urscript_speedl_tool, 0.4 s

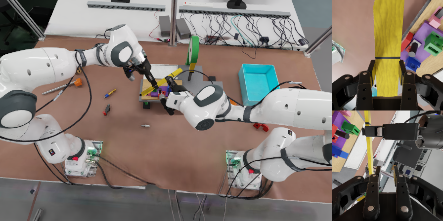R 17 714 489, -37 40 84, -41 -88 24, 26. L -57 797 513, 40 89 -23, -38 39 84, 37. Camera 1113, 1 91 41, 100 -1 0

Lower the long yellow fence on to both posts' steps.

speedl(in_tool([0.020, -0.076, 0.051, 0.00, 0.00, 0.00]), a=5) # right
rq_move(180) # right
speedl(in_tool([0.000, 0.000, 0.000, 0.00, 0.00, 0.00]), a=5) # left
rq_move(255) # left
